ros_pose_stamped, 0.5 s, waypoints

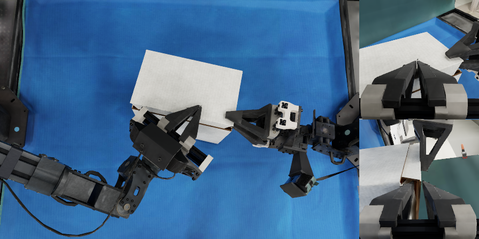R -3 -88 208, 19 98 1, 10 -3 99, 10. L 4 -16 224, 77 -59 -23, -60 -80 2, 0. Camera -129 24 789, 20 -2 -98, 1 -100 2
right_pose: {position: {x: -0.0032, y: -0.0878, z: 0.2079}, orientation: {x: 0.104, y: 0.695, z: 0.711, w: 0.029}}
right_gripper: {position: 0.0104}
left_pose: {position: {x: 0.0042, y: -0.0164, z: 0.2237}, orientation: {x: 0.747, y: -0.245, z: 0.584, w: 0.204}}
left_gripper: {position: 0.0000}

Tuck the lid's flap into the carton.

right_pose: {position: {x: -0.0114, y: -0.1497, z: 0.2195}, orientation: {x: 0.114, y: 0.692, z: 0.712, w: 0.033}}
right_gripper: {position: 0.0113}
left_pose: {position: {x: 0.0000, y: -0.0169, z: 0.2145}, orientation: {x: 0.745, y: -0.252, z: 0.583, w: 0.205}}
